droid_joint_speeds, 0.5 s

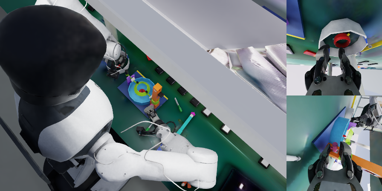R joints 8 -42 -70 -104 -132 39 11, 298 -115 52, 26 88 -40, -2 42 91, 29. L joints -27 -62 59 -109 79 -35 -21, 385 233 62, 24 12 -96, -46 89 0, 27. Camera 54 -318 1131, 24 25 -94, 71 -70 0

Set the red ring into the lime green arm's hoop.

[0.09, 0.11, -0.08, -0.05, -0.04, 0.02, -0.06, 0.75, 0.00, 0.00, 0.00, 0.00, 0.00, 0.00, 0.00, 0.78]
